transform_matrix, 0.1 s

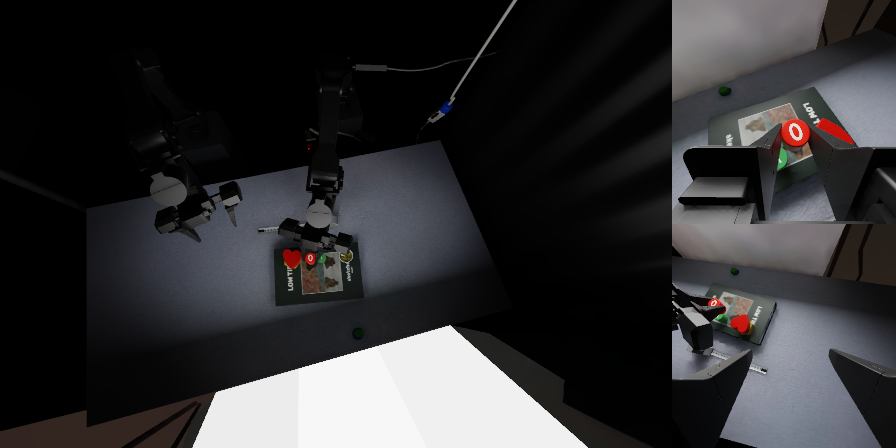R 449 -159 223, 56 12 -82, 21 -98 0, 85. L 547 43 112, 66 -37 -65, -49 -87 0, 23. Camera 695 75 914, -27 6 -96, 23 97 0
right matrix: 0.801 0.205 0.562 0.449 0.169 -0.979 0.117 -0.159 0.575 0.001 -0.818 0.223; gripper: 0.085
left matrix: 0.569 -0.487 0.663 0.547 -0.320 -0.874 -0.367 0.043 0.758 -0.004 -0.652 0.112; gripper: 0.023

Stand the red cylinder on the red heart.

right matrix: 0.801 0.206 0.561 0.449 0.170 -0.978 0.117 -0.159 0.573 0.002 -0.819 0.223; gripper: 0.086
left matrix: 0.495 -0.627 0.601 0.525 -0.409 -0.779 -0.476 -0.011 0.767 -0.010 -0.642 0.114; gripper: 0.013
